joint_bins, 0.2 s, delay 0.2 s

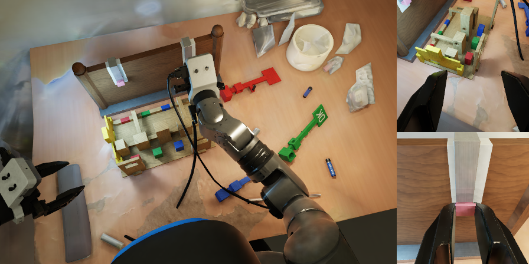R joints -39 -17 14 7 34 24 -31, 432 -145 117, 96 -10 -27, -11 -99 -1, 16. L joints -34 80 -18 1 -49 17 -64, 280 153 157, 22 -82 -53, -96 -27 1, 52. Camera 90 -14 687, 32 -14 -94, -40 -92 0

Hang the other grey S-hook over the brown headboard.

128 128 127 126 129 131 127 89 128 128 128 128 128 128 128 162
